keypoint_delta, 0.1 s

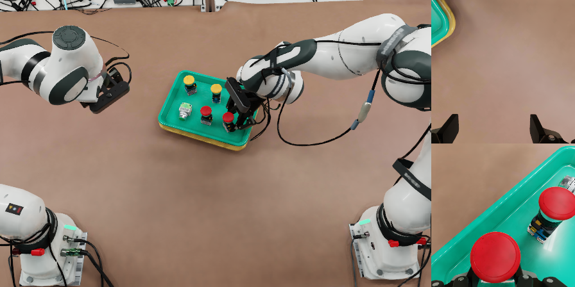R 27 1104 602, -51 82 -26, -45 0 89, 42. L -369 945 620, -9 98 19, -77 5 -64, 79. Camera 1168, -2 90 43, 100 2 0

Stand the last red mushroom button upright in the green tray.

R499504501482501536518500464 L500500500496500497503500502
